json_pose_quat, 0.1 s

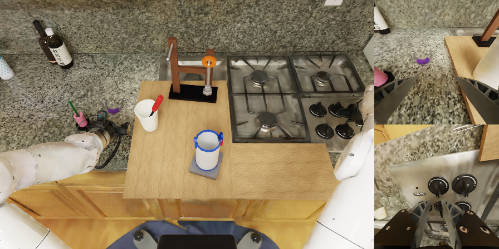R 566 -563 81, 29 -20 -94, 17 97 -15, 24. L 568 310 48, 79 -8 -61, -8 -100 2, 84. Camera -3 -2 877, 57 4 -82, 3 -100 -3
{"right": {"position": [0.566, -0.563, 0.081], "rotation": [0.152, 0.071, 0.982, -0.090], "gripper": 0.024}, "left": {"position": [0.568, 0.310, 0.048], "rotation": [0.028, 0.897, -0.030, 0.440], "gripper": 0.084}}

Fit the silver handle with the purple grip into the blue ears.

{"right": {"position": [0.568, -0.562, 0.081], "rotation": [0.153, 0.070, 0.982, -0.088], "gripper": 0.025}, "left": {"position": [0.586, 0.317, 0.045], "rotation": [0.016, 0.900, -0.013, 0.435], "gripper": 0.085}}
